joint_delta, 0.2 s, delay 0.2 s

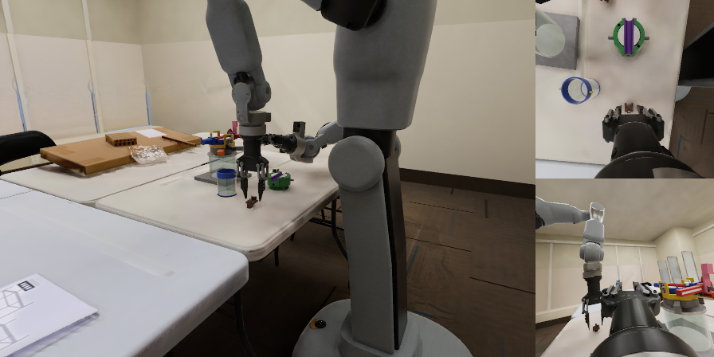R joints -52 48 -31 89 50 39 -34, 374 37 179, 33 91 27, 95 -31 -9, 31. L joints -46 -73 135 -122 -91 22 -7, 274 177 29, 0 0 -100, -100 -9 0, 45. Camera -246 975 371, 49 -82 -29, -86 -51 0

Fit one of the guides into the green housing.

L514499501509502497494497
